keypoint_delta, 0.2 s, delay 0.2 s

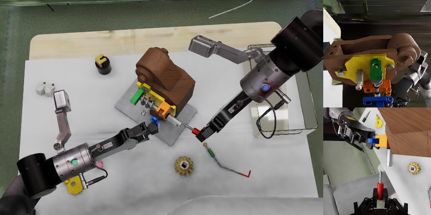R 87 701 182, -58 70 -42, 41 69 59, 11. L -22 728 198, 91 -1 41, 0 -100 -1, 15. Camera 964, 0 95 32, 100 0 0

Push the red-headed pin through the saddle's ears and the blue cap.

R483501509501505508492490494 L500500500500515500500485500
